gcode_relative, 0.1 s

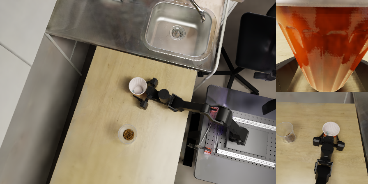R 624 -131 31, 95 -20 -24, -21 -98 -1, 86. Camera 560 159 1186, 5 -23 -97, -97 -23 0

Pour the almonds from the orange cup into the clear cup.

G91 G1 X-9.8 Y2.4 Z6.1 A0.0 B0.0 C0.0 S86.0
